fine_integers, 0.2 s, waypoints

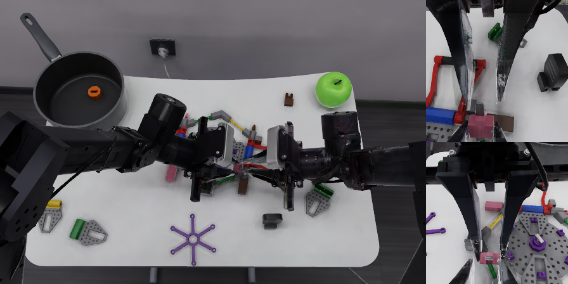R 313 -99 95, 9 93 -37, 100 -9 1, 19. L 319 -64 77, -7 -87 -49, -100 9 -2, 17. Camera 19 -13 841, 42 -2 -91, 0 -100 2
31333,-9907,9497,-15589,-14316,-10638,1918,31852,-6406,7679,14889,-16455,8868,1705

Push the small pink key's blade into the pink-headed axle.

31563,-8708,9025,-15548,-14401,-10612,2000,31915,-6378,7673,14893,-16445,8837,0
